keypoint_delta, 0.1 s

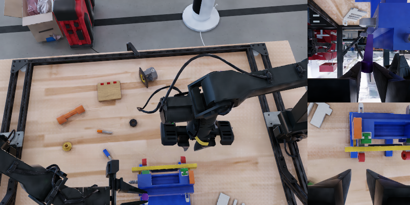R 92 713 210, -12 96 -24, -99 -13 -4, 24. L -35 718 85, 97 25 6, -6 0 100, 17. Camera 904, -1 90 44, 100 1 0

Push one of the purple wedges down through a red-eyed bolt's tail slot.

R500500500505500500496499500 L500502499501500485500500518
